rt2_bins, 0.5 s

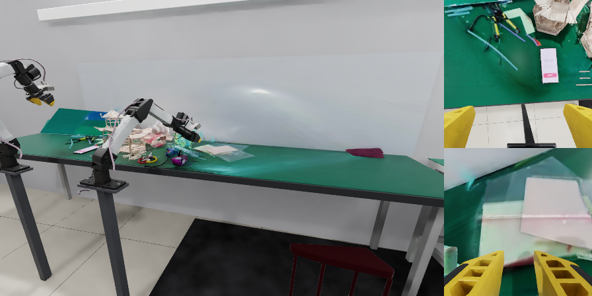R 606 -511 77, 65 -49 -57, -58 -81 4, 31. L 276 360 323, 51 3 -86, 0 -100 -3, 94. Camera -635 -1057 429, 92 28 -29, 29 -96 0

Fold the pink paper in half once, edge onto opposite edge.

0 137 123 119 126 124 124 178 128 128 128 128 128 128 0
